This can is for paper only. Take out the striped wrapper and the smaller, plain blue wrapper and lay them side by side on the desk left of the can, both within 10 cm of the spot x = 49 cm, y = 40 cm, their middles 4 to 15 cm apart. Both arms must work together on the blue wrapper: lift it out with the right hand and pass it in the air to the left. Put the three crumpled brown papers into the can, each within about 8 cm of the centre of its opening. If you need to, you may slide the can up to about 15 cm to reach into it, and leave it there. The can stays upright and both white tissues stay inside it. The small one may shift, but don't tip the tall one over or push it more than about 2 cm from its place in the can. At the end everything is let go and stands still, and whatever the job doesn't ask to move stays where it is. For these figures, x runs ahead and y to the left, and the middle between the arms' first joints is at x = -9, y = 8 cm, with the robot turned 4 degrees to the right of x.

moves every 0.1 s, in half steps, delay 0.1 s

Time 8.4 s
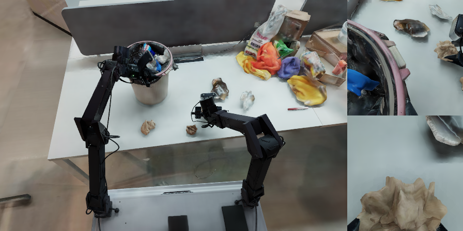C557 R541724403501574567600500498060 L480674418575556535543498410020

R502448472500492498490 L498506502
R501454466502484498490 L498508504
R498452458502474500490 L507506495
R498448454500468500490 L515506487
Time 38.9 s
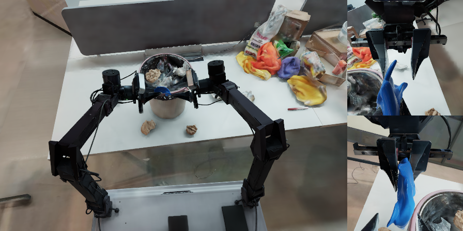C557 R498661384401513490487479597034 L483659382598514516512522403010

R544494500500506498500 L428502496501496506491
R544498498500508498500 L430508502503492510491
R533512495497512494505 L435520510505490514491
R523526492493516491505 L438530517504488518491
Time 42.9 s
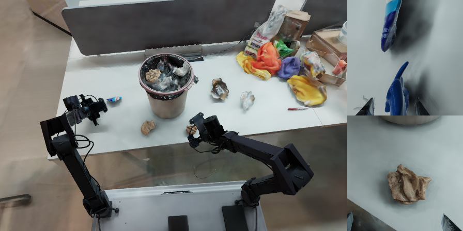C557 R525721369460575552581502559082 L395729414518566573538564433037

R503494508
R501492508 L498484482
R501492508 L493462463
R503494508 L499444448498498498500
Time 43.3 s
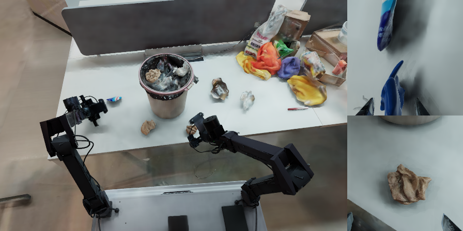C557 R525721369460575552581502559082 L395728412518567572538563432037

R503494508 L507440444498498496500
R503492508 L512466459497498494500
R503494508 L533484465495494488506
R501494508 L549492464491488483507
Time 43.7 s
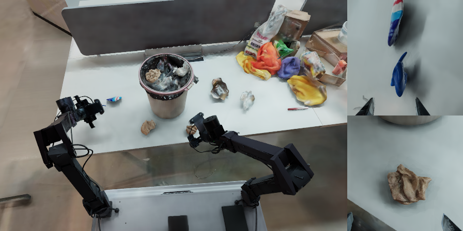C557 R525721369460575552581502559082 L395719404517567573540563433039

R503492508 L565490466490484479509
R503492508 L565490468490480479506
R503494508 L563496465490478479507
R503494508 L563496467490478479505
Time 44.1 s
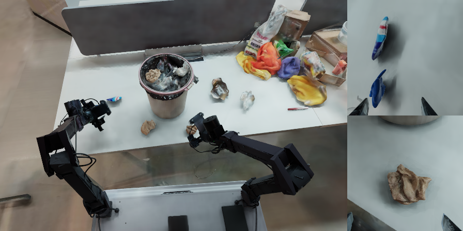C557 R525721369460575552581502559082 L409717397519569570554552434050

R503494508 L563494471490480479508
R503492508 L563494471490480477506
R503494508 L563496467490478477507
R501494508 L563498465488478479505
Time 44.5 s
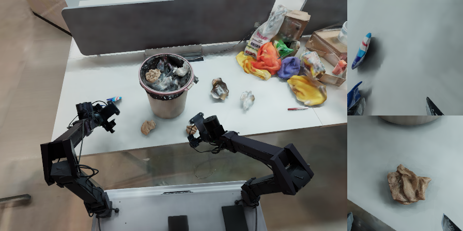C557 R525721369460575552581502559082 L422716391521570568566541437059

R501494508 L563496467490478479508
R501494508 L561498469490478479506
R501494508 L561498467488478479507
R501494508 L561496469488478479505
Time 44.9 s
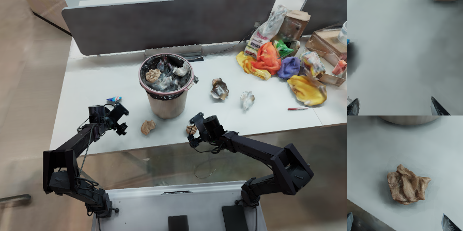C557 R525721369460575553581501559082 L435715385522572566577528443068

R501494506 L561498467488478479508
R502496504 L561500467490476479506
L561498467490476479507
L559496469490478479505
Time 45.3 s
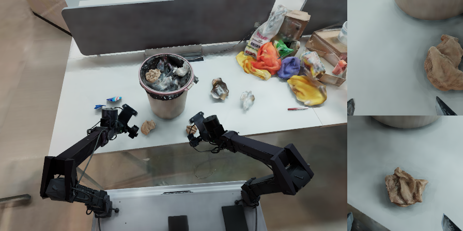C557 R525720370461574554581501558082 L446715380524573564584517449076

L534498481493484485500
L529502485493484487506
L529502485493484489505
L536500483493486489500
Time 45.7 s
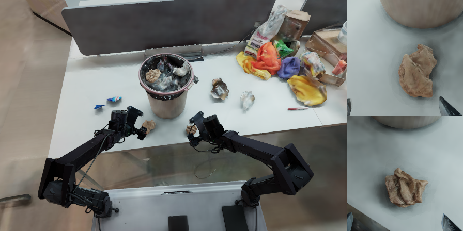C557 R525720370461574554581501558082 L455715376526574563590506456083

L519500488497488494500
L510508497498492496500
L504514504498494498500
L505518507
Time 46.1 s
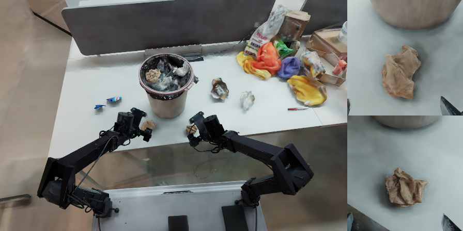C557 R525720370461574554581501558082 L459715373526574562592501460084

L505516507500494498500
L505514507
L503512508
L503512506
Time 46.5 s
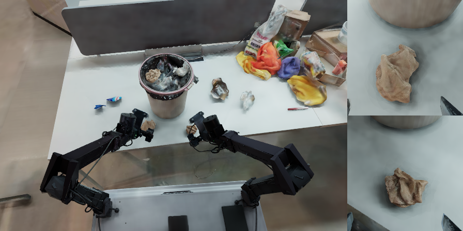C557 R525720370461574554581501558082 L461719374526574561592500461084

L501510506
L500506504
L496502504
L496500502
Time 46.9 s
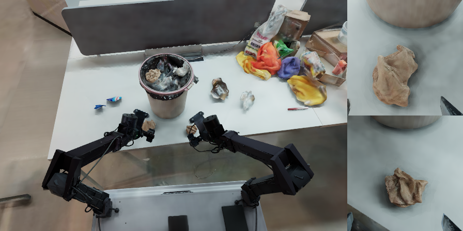C557 R525720370461574554581501558082 L462720375526574562592500461084

L496502502
L496500502
L496500502
L496500504
L496500504
L496500504
L496500502
L496500502
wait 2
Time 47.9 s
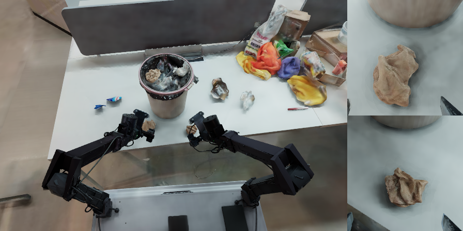C557 R525720370461574554581501558082 L461720375526574562592500462084

hold
hold
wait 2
R495520516 L505520516
R489538531 L509538531
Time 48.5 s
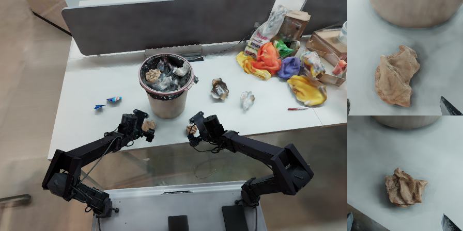C557 R524721371461574554581501558082 L461721375525574562593500462084

R483548537 L513548537
R479544538 L514540541
R477540536 L515536539
R475540532 L515534537
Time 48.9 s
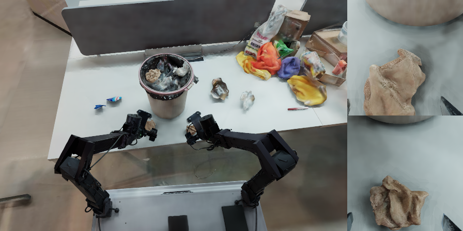C557 R522731377462575554582500557082 L464731381524575561593500463084

R482524521504498502460 L510518525502500498460
R491508509502498502460 L505504512502500498460
R496498504502498502460 L501496506502500498460
R496500500500498502460 L502498504500502498460
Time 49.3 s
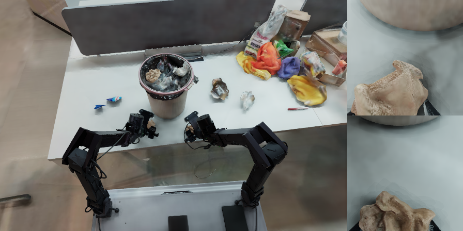C557 R520734380462574555582500557045 L465734384525574562593500463047

R496502498500498502460 L502498502500502498460
R498502498500498502460 L502498502500502498460
R498502498500498502460 L502498500500502500460
R503478490 L499474494
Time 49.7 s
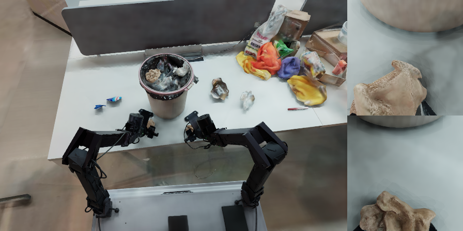C557 R520734380461574555582500557045 L465734384525574562593500463047

R507454485 L495450486
R512424475 L492420477
R517412469 L491406471
R512444477 L492440477
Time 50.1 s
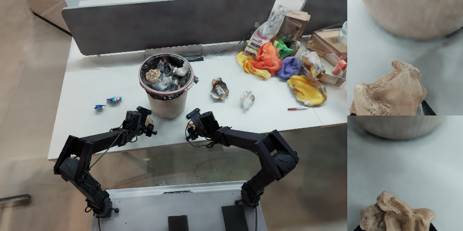C557 R522720378460573556582501557045 L463721381525573563593500463047

R507488487 L495480488
R503512490 L497506492
R501508494 L500504496
R498508496 L500502498
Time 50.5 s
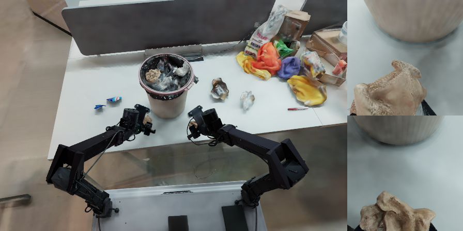C557 R523717376461574555582501557045 L463718380525574562593500463046

R498506496
R498506496
R498506496
R498506496
R500506496
R500506496
R500504498
R500504498
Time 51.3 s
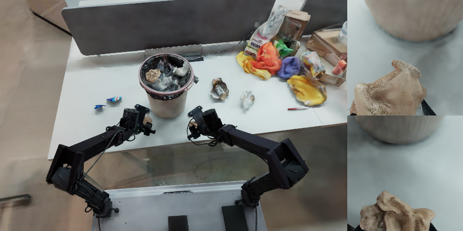C557 R523718376461574555582501558045 L463718380525574562593500463046

R500504498
R500504498
R500504498
R500504498
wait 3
L500470502502500500490
L498442504504502500490
L495420506508504503490
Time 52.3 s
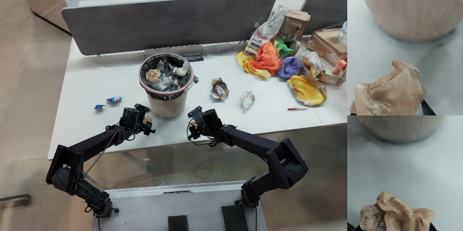C557 R523718376460574554581501558045 L463715380525574562593500463046

L496420504508506505490
L496426500506506505490
L496454498
L496452498502504504490
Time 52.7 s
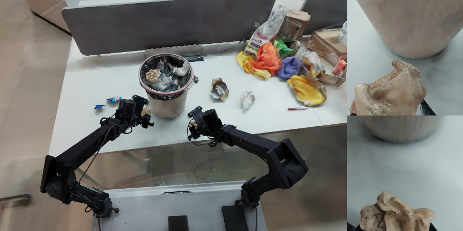C557 R523718376460574554581501558045 L463699382526571566592503460046

L496440500502504504490
L496420502506506503490
L496442500506504503490
L496448498504504504490
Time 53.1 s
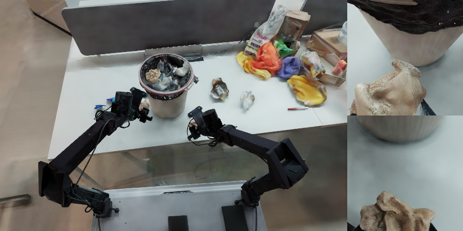C557 R523718376460574554581501558045 L462689383527570567591505458046

L496440500504504504490
L496422504508506505490
L496446500504504504490
L496448500504504504490
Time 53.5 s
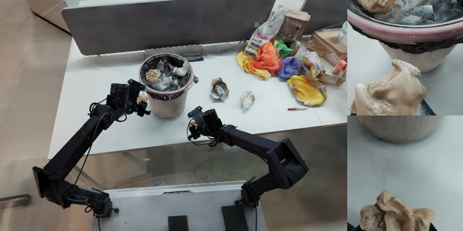C557 R523718376460574554581501558045 L462675384527567569590509456046

L496440500504504504490
L498426504506506505490
L498448502504504502490
L503456512504506504490
